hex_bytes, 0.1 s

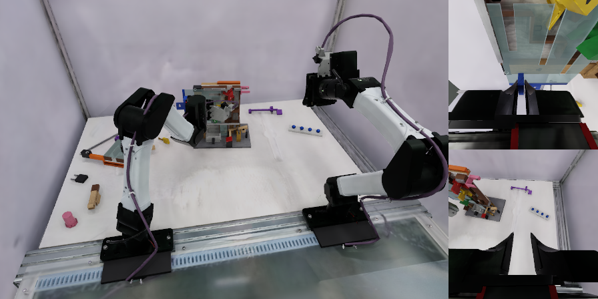R 293 455 823, -19 44 88, 98 0 21, 38. L -126 519 941, -2 -1 100, 0 100 1, 12. Camera 727, 0 63 77, 100 0 0

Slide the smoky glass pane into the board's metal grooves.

8008008008008008009128578007FF800800800FFF
